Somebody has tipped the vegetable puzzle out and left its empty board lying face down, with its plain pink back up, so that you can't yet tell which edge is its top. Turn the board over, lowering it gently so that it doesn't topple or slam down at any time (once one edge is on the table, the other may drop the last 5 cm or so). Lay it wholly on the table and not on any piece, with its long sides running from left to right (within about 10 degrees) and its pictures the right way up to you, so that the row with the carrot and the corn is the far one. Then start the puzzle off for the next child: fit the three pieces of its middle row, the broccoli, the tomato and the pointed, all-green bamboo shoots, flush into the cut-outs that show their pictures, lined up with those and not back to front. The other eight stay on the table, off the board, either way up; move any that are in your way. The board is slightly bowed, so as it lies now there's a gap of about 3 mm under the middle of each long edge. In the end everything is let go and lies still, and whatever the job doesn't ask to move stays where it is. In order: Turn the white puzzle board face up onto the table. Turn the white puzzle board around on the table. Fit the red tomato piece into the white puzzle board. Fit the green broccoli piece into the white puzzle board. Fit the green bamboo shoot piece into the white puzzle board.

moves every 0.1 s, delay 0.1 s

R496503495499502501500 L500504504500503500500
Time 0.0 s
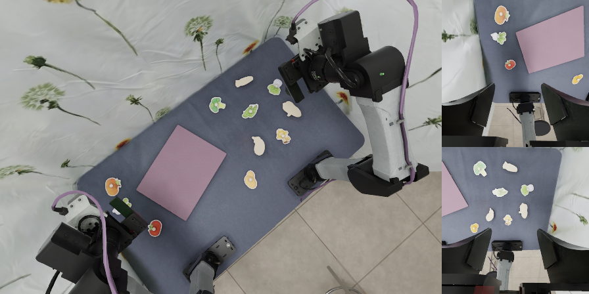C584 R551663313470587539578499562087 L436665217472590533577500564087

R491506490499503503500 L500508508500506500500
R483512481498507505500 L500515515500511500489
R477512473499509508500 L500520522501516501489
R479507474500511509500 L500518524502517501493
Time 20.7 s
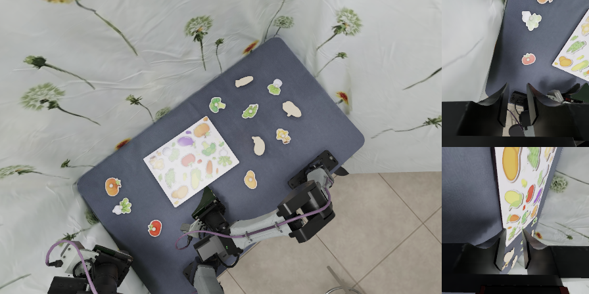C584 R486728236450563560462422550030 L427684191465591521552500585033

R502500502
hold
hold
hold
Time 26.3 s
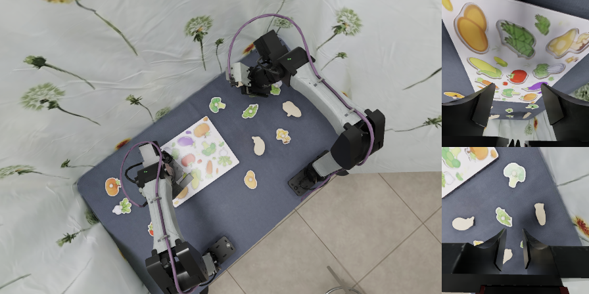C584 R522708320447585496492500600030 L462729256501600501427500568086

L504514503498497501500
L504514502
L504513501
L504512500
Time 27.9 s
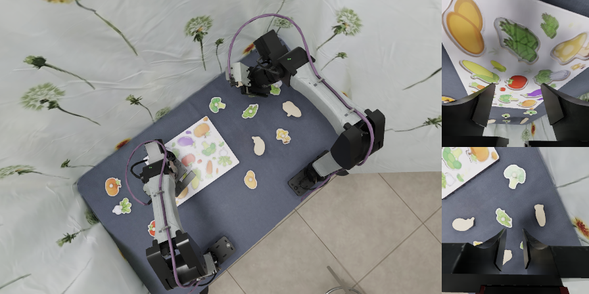C584 R522708320446584496492500600030 L463734257500600500424500565086

L502505501
L504509502
L504510503
L502508502
L499505502
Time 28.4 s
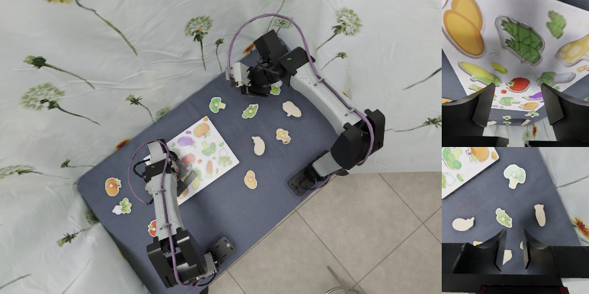C584 R522708320446584496492500600030 L464736257500600499425500566086

L499503502
L499503501
L499503501
L499502500
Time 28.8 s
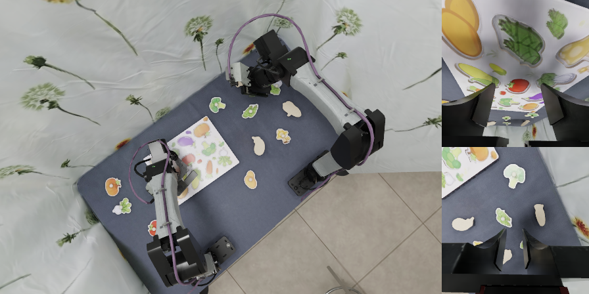C584 R522708320447584496492500600030 L464737258500600500425500566086

hold
L499501500
L499502500
L499502500
L500504499
L500504500
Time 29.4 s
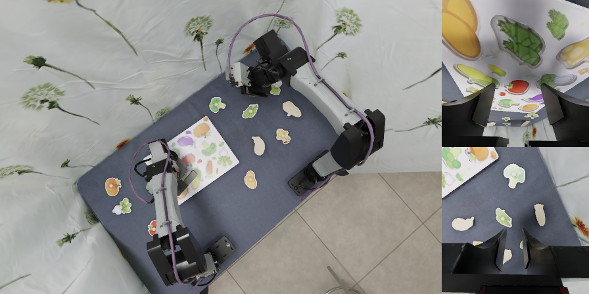C584 R522708320447584496492500600030 L464738258500600500425500566086

L499505500
L499504501
L499504500
L499503500
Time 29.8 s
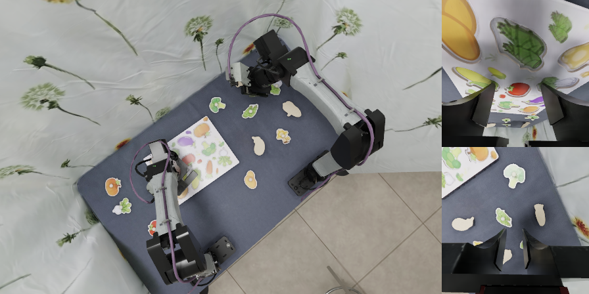C584 R522708320447584496492500600030 L464739258500600500425500566086

L500504499
L500505499
L500505498500500500492
L500505498500500500492
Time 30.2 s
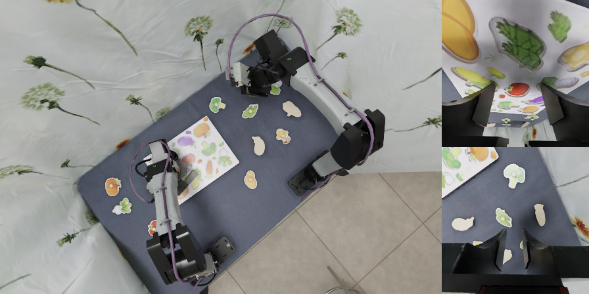C584 R522708320447584496492500600030 L464739258499600500425500566085

L501505497500500499494
L500504497
L500505497
L500505497
L500504497499500500480
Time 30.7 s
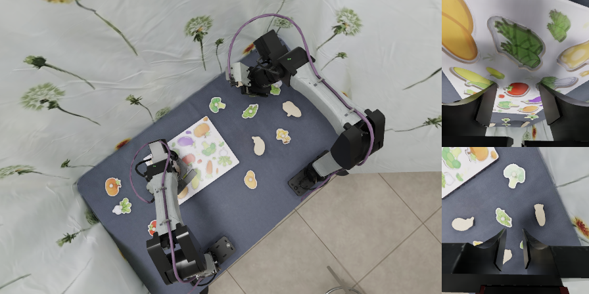C584 R522708320447584496492500600030 L464739258499600501425499566079

L500504497499500500480
L500504497499500500487
L500504497499500500487
L500504497499500500487
L500504497
L500504497
L500504497
L500504497
L500504497
L500504497
L500504497
L500504497
L500504497
L500504497
L500504497
L500504497
L500504497
L500501497
L500498496
L500493496499501500490
L500489496499503500490
L499488498499510500490
L497487499499517500490
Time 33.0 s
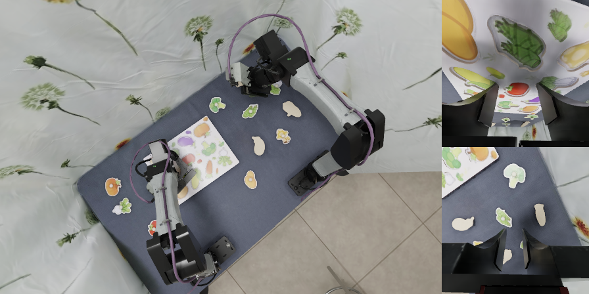C584 R522708320447584496492500600030 L464739258500600501425499566073

L496487502499524500490
L496487505499529500490
L496487506500530500490
L496487505500531500490
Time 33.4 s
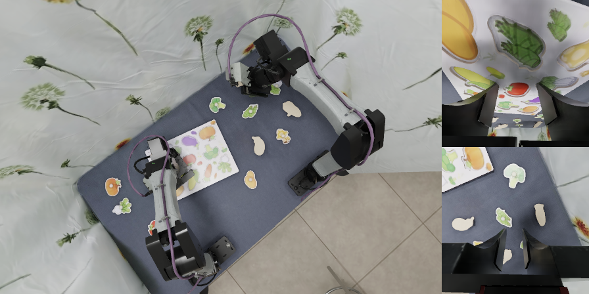C584 R522708320447584496492500600030 L463739259499600500440499580073

L496487505500532499490
L496487507500532499490
L497487507500532499490
L498487506500532499490
